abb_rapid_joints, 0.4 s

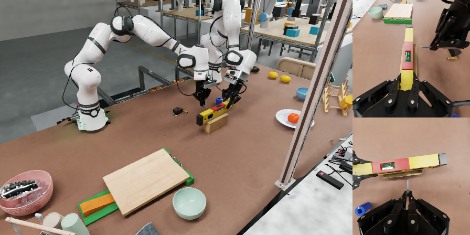R joints 101 42 -50 -100 32 129 46, 368 43 130, 13 -2 -99, -9 -100 0, 10. L joints -27 17 -8 -130 -66 153 114, 460 153 117, 2 -57 -82, -100 -1 -2, 33. Camera 1270 -850 857, -67 51 -55, 61 79 -1
T_ROB_R: MoveAbsJ [101.1,42.0,-49.8,-99.6,32.1,129.4,45.9], vmax, fine, tool0;
T_ROB_R: g_MoveTo 10.3;
T_ROB_L: MoveAbsJ [-26.6,16.9,-8.0,-130.0,-66.4,152.9,114.5], vmax, fine, tool0;
T_ROB_L: g_MoveTo 33.4;

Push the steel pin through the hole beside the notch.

T_ROB_R: MoveAbsJ [98.8,41.5,-48.7,-99.2,31.3,130.6,39.3], vmax, fine, tool0;
T_ROB_R: g_MoveTo 0.1;
T_ROB_L: g_MoveTo 0.2;
